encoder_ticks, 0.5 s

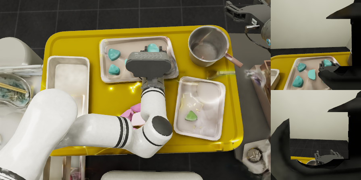R joints 29 121 -67 -109 -162 -80 175, 521 -225 179, 81 13 -58, 15 -99 -2, 62. L joints -76 -121 169 64 171 72 -299, 478 -9 19, 83 -3 -55, -3 -100 0, 37. Camera 164 4 700, 27 6 -96, 0 -100 -6
2376,3427,1281,811,201,1143,4043,62,1182,670,3966,2773,3995,2871,-1354,37

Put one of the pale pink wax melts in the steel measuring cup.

2376,3427,1281,811,201,1143,4043,62,1184,670,3968,2772,3998,2864,-1353,52
